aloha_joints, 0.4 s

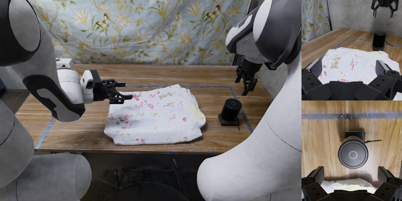R joints -3 1 -17 -129 3 131 23, 491 -425 222, 1 3 -100, -100 0 -1, 85. L joints 7 -4 -3 -155 -101 113 105, 453 90 232, 41 -87 -26, -90 -43 0, 85. Camera -180 -13 766, 73 0 -68, 1 -100 1
[0.119, -0.072, -0.045, -2.704, -1.762, 1.975, 1.836, 1.00, -0.055, 0.017, -0.299, -2.259, 0.047, 2.278, 0.406, 1.00]

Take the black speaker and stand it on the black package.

[0.119, -0.072, -0.045, -2.704, -1.762, 1.975, 1.836, 1.00, -0.040, 0.027, -0.308, -2.259, 0.013, 2.275, 0.443, 1.00]
